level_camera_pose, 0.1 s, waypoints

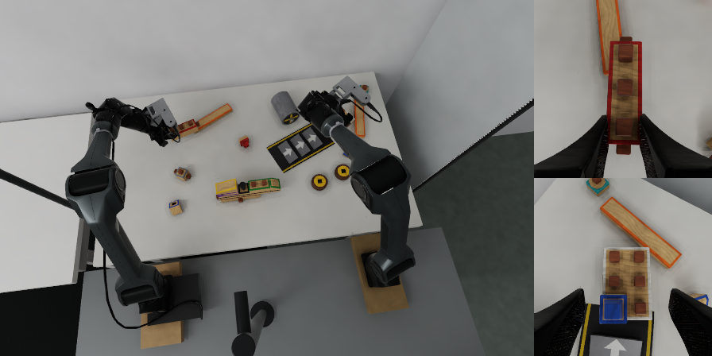R 204 804 535, 40 86 31, 61 0 -79, 81. L -333 840 498, 40 88 24, 50 1 -86, 32. Camera 908, -2 93 37, 100 2 0
R551701384540586531561500421081 L417710374540588524550501414032

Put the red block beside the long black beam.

R551701384540586532561500421081 L432708369544588518538500407000
